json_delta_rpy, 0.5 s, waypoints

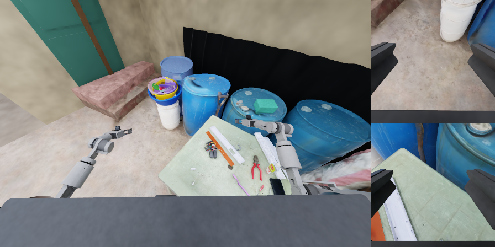R 742 -452 251, 74 0 -67, 1 -100 2, 74. L 690 482 205, 74 0 -67, 1 -100 2, 74. Base. Camera 107 0 986, 64 0 -77, -1 -100 -1

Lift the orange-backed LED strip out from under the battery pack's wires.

{"right": {"position": {"x": -0.3, "y": -0.2, "z": -50.4}, "rotation": {"roll": 0.0, "pitch": 0.1, "yaw": 0.0}}, "left": {"position": {"x": 0.1, "y": 0.0, "z": -50.2}, "rotation": {"roll": 0.0, "pitch": 0.0, "yaw": 0.1}}, "base": {"forward": -0.4, "left": 0.0, "turn_left": 0.0}}
